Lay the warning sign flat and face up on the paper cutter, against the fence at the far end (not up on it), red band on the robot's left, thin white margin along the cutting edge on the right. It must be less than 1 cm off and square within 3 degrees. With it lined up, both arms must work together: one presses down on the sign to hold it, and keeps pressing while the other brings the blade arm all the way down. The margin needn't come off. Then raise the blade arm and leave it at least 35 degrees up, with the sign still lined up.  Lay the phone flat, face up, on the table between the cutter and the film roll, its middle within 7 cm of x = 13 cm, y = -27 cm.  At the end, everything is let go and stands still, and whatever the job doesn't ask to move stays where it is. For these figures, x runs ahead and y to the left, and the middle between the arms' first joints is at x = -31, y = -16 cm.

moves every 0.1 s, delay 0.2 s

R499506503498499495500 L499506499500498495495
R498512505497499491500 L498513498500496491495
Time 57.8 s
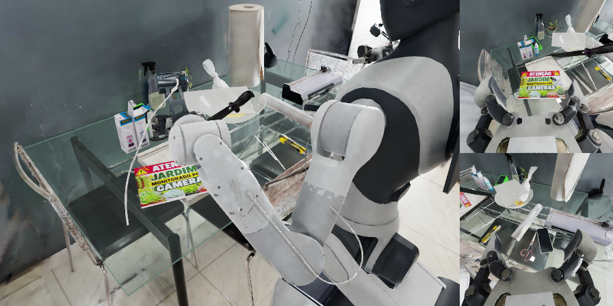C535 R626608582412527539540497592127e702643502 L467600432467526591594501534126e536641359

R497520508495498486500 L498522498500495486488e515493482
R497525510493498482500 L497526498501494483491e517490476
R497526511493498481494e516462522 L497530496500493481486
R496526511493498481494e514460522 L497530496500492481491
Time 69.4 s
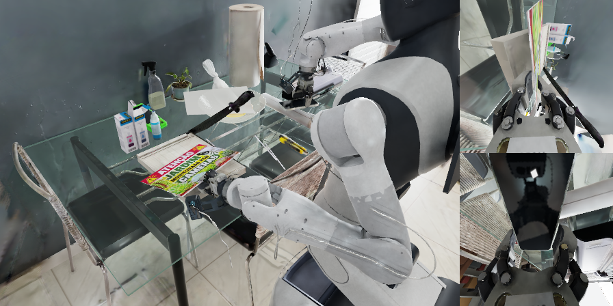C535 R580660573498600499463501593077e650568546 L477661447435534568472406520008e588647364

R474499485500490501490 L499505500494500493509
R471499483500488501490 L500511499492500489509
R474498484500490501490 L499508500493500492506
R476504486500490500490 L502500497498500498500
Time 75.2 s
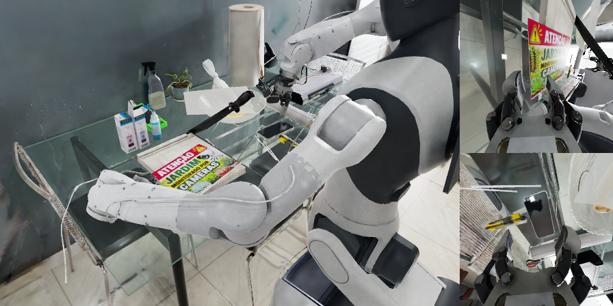C535 R547653544476597499460491591088e634558539 L447662435515560579538423551044e509614360

R488477478498511510494 L500503497
R490480482499508508500
R490480482499508509495
R488476480499512511500
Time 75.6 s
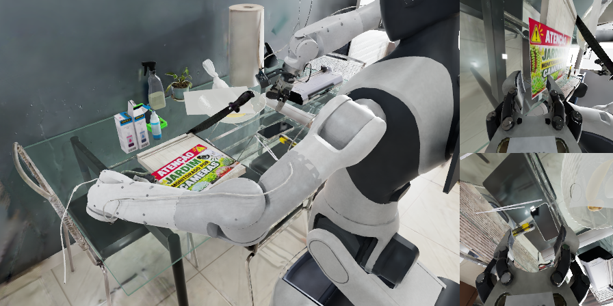C535 R542643537464593502477489597083e639554537 L447663435515560579538423552044e508611360

R491480482499508508500 Le497489498
R490479481499508508500 Le497489498
R488476480499512511500 L500502498
R490479481500508509500e503498499
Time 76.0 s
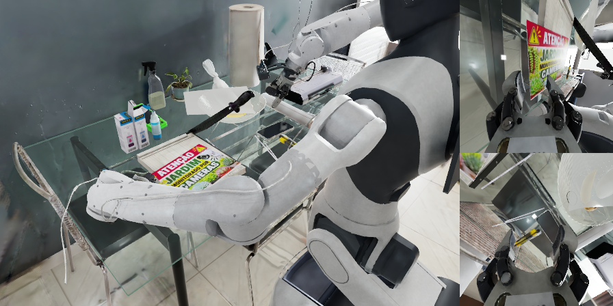C535 R539634529453588507493489599079e642551536 L447662435514559579538423551044e507609359

R491481481499507508494e500499499
R488477479498511510494
R490481482499508508500
R490481481500507508500 Le498492499
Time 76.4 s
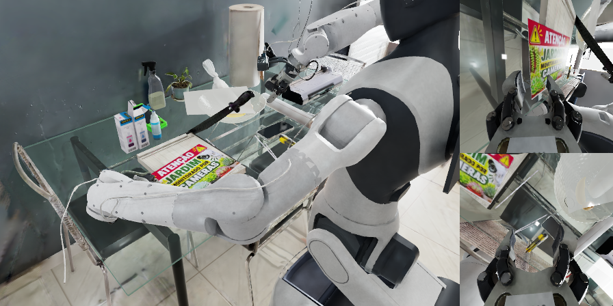C535 R535625522443581514510491599075e643550535 L447662435515559579537423551044e507608359

R490480483500510509500 Le498491499
R490481480500508508500 L501502498
R495491488500504504500
R495493491500503504493
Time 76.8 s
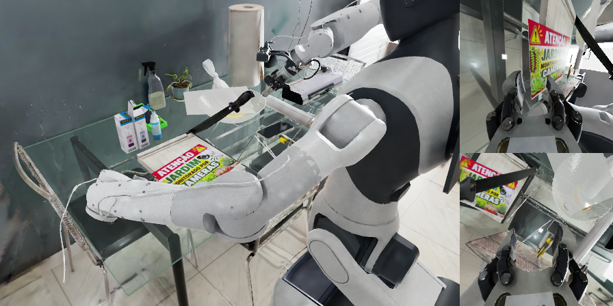C535 R531617516436574521525494597073e640549533 L447662435514560579538423551044e507606359

R495492492499504504493e497489488
R495492490499503504500e497485484
R496491496502504504500
R497494498501504503500
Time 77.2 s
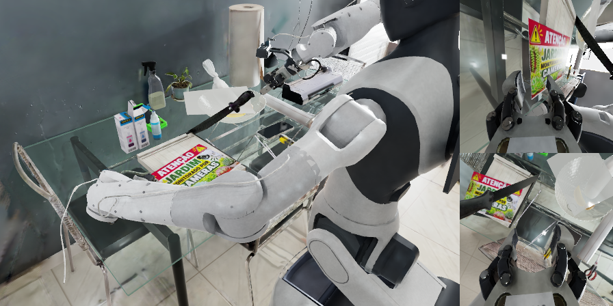C535 R529613511433571523530497595067e638548531 L447662435514560579537423551044e507606359

R497496495500502502500
R498497496500502502500e500485483 Le498494500
R497497497e501481478 Le498493500
R498495502503502502500
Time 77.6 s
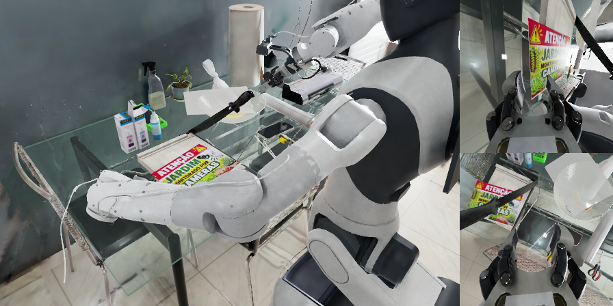C535 R528611509432568526534499594067e637545528 L447662435514559579537423551044e507606359

R498496501501503502500
R499497499e501489484
Re501489485
R499498505
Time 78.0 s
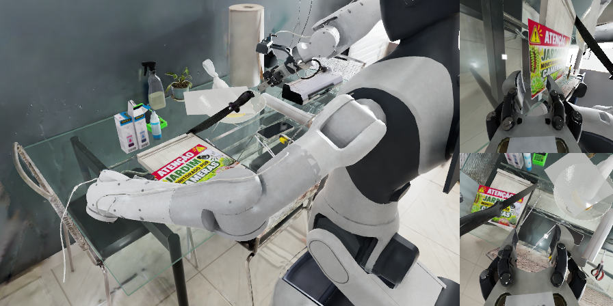C535 R528610508431567527537500593067e637541523 L447662435514560579538423551044e506604359

R499500504
R499500503
R500500503
hold
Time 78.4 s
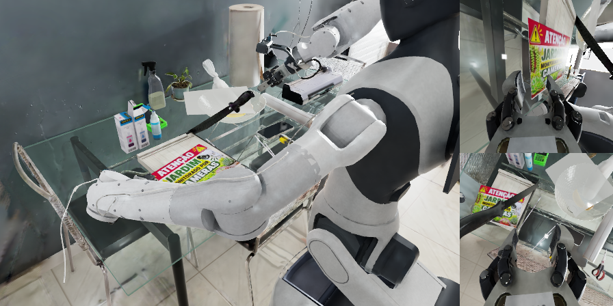C535 R527609508431567528537499593067e638538520 L447662435514559579537423551044e506604359

hold
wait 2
L500512506500502500500
L501522510
L503524512501502499500
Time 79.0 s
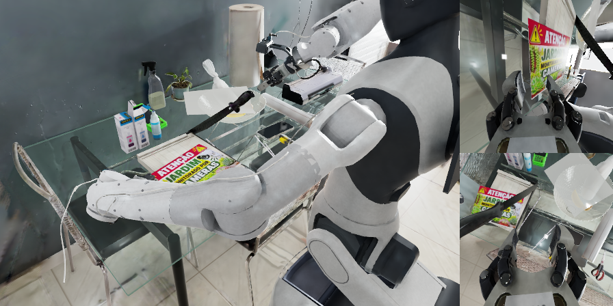C535 R527609508431566528537499593067e638538520 L447663435515560579538423551044e506605359

L505517510
L507511511
L508509510
L508508508
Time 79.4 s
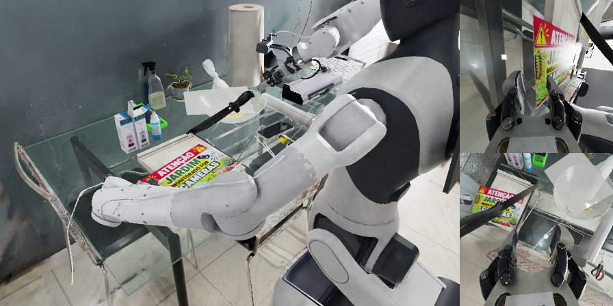C535 R527609508431566528537499593067e638538520 L448670440516559579539422550044e505610363

L506507505
L505505504
L505504504
L505503504
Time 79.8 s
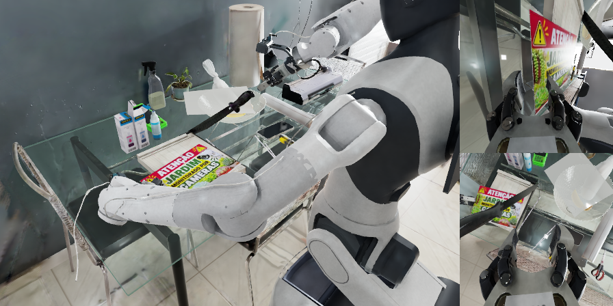C535 R527609508431567528537499593067e638538520 L450672442516559579539422549044e506611363

L505502503
L504502503
L504502503
L503502502499500500460
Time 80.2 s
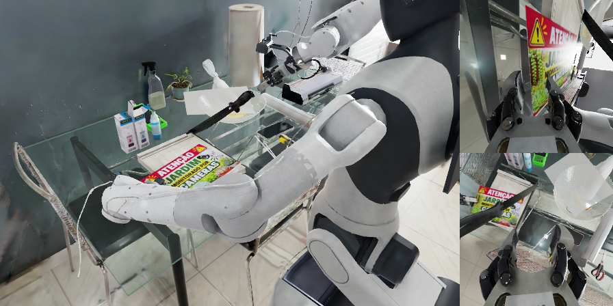C535 R527609508431567528537499593067e638538520 L451673444516559579539422549044e506611363

L502502500499500500460
L501502499499500500469
L501502499499500499483
L501502499499500499483
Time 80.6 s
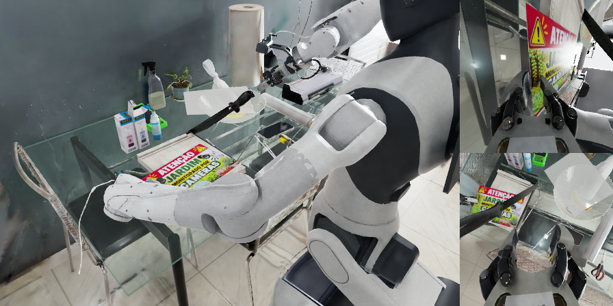C535 R527609508431567528537499593067e638538520 L452673445516559579539423550018e506610362

L501503498500500500483
L501503499
L500502499
hold
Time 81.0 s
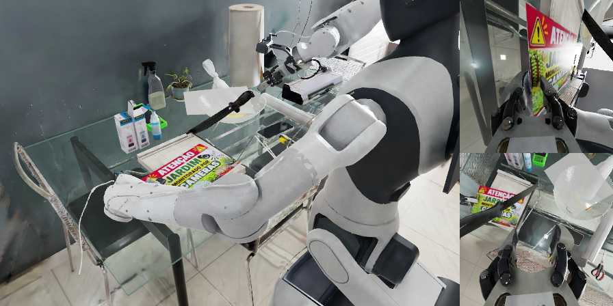C535 R527609508431567528537499593067e638538520 L452673445516559579539422550018e506610362

hold
hold
L500489499503501497490
L500479499506500495490
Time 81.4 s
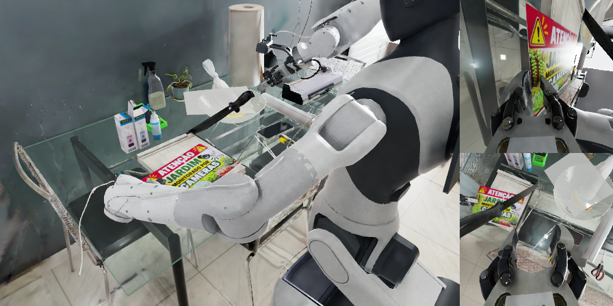C535 R527609508431567528537499593067e638538520 L452673445516559579539422550018e506611362

L499465503511499493490
L500457504513500490486
L501456505514500490488
L502455509514499490491
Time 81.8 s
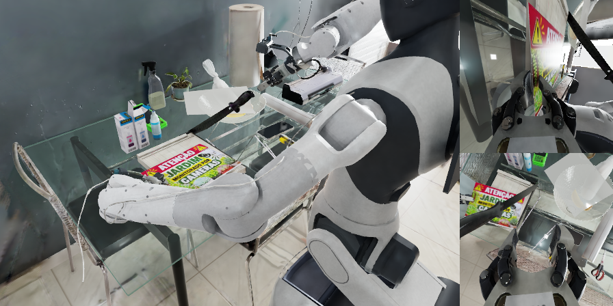C535 R527609508431567528537499593067e638538520 L453663445522549584532414541011e506610362

L507464503511493493494
L510473497507487496500
L518489492502484497500
L524500494501483498500
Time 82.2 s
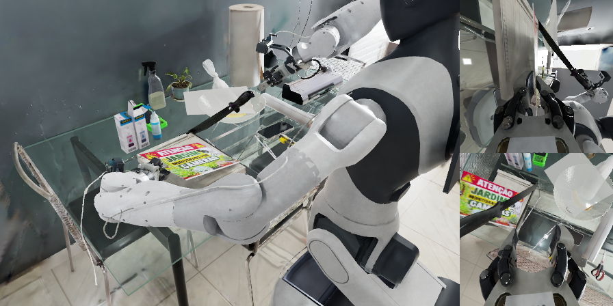C535 R527609508431567528537499593067e638538520 L454646447520530593519405526002e507604359

L529510495499483498500
L531517494496483496499
L531516494497482495499e505454514
L528508499500481497499e509473502
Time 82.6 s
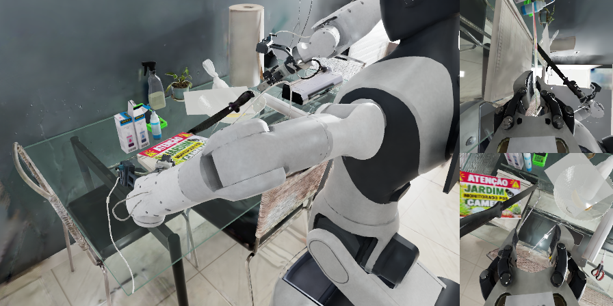C535 R527609508431567528537499593067e638538520 L459643446494525597512404525002e509573354

L527501505502481499499
L526500506502480499499
L527501509503480498499
L527502511503481498499e503513487
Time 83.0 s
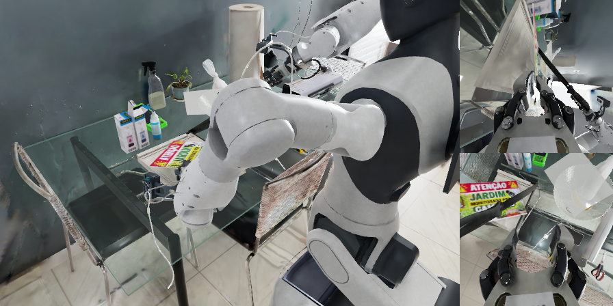C535 R527609508431567528537499593067e638538520 L468646446467526591503404529002e511561357

L527502514503481498499e502526483
L525500516503480499499
L526500518503480499499
L526500520504480498499
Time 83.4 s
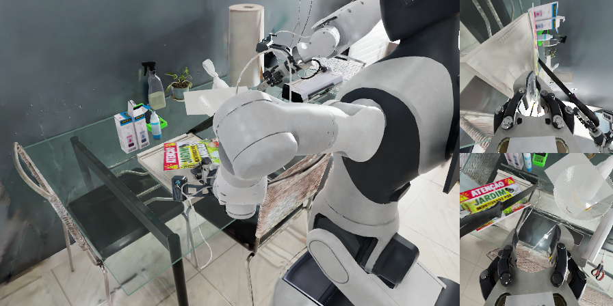C535 R527609508431567528537499593067e638538520 L476648450443525578495404527002e511568354

L524500522504482498499
L520499521503485498499
L515499517503487499499
L511500514502490499499
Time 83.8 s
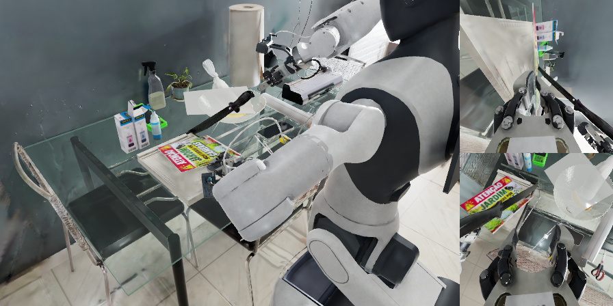C535 R527609508431567528537499593067e638538520 L485649457424524560489403523002e512595349

L509504511501492498499
L506502508501494499499e518540509
L505503507501495499499e519534507
L503503504501495499499
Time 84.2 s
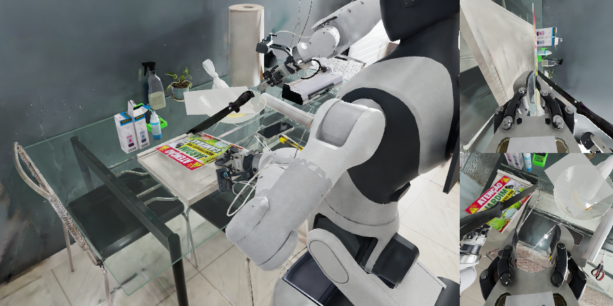C535 R527609508431567528537499593067e638538520 L489649462417523550486403520002e518619352

L502502503500496499499
L502502504500496499499
L502502504500496500499e520523505
L503502504500497500499e525524504
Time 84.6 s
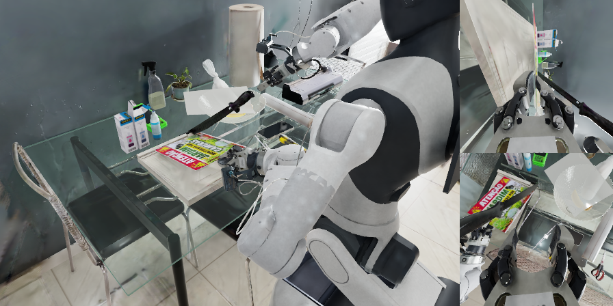C535 R527609508431567528537499593067e638538520 L490650464414523545484403519002e524629355

L501502501501497498499
hold
Le505504500
Le505503500
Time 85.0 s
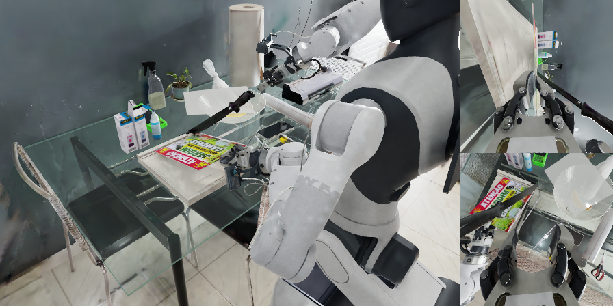C535 R527609508431567528537499593067e638538520 L491651465413523543483403518002e530636357

hold
hold
hold
hold
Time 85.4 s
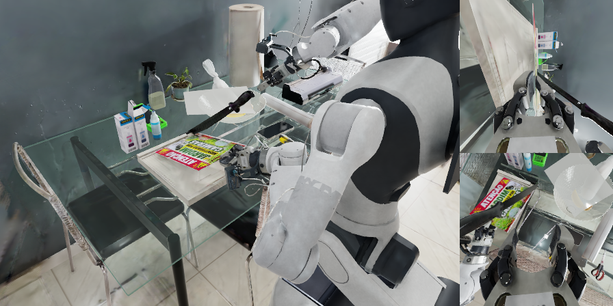C535 R527609508431567528537499593067e638538520 L491651465412523542483403518002e531637357

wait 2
L496501503500499500499
L491501506500497500499
L493507504499498499499e516513505
L498511500498499499499e520511500
L501517496495499495499
